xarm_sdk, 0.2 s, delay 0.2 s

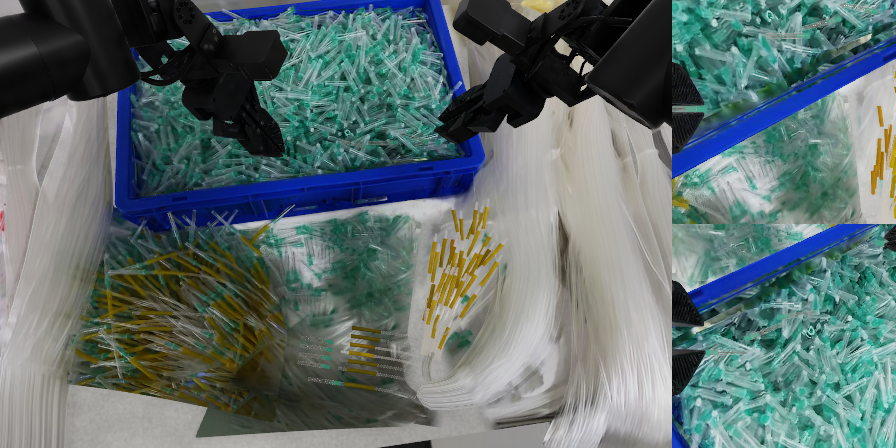R 563 -90 192, 9 43 -90, 98 -22 0, 17. L 505 163 163, -9 -43 -90, -98 19 0, 5. Camera 157 17 803, 35 5 -93, 14 -99 0
right.set_servo_cartesian([563.4, -90.4, 191.5, -179.8, -26.0, 77.2])
right.set_gripper_position(140)
left.set_servo_cartesian([505.3, 163.0, 162.7, 179.9, -26.1, -101.0])
left.set_gripper_position(37)

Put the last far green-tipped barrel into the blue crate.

right.set_servo_cartesian([562.9, -92.8, 191.0, -180.0, -25.9, 77.2])
right.set_gripper_position(147)
left.set_servo_cartesian([512.9, 165.7, 158.4, 179.7, -26.0, -101.0])
left.set_gripper_position(0)
